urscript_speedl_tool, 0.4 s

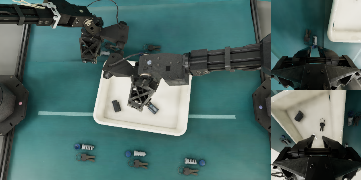R 23 736 219, 2 100 1, 44 -2 90, 35. L -152 780 384, -1 100 -1, -12 -1 -99, 25. Camera 797, -2 96 29, 100 2 0

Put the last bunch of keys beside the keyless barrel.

speedl(in_tool([-0.002, 0.001, 0.004, 0.00, -0.01, -0.01]), a=5) # right
rq_move(104) # right
speedl(in_tool([-0.015, 0.004, -0.042, 0.00, -0.01, 0.00]), a=5) # left
rq_move(153) # left
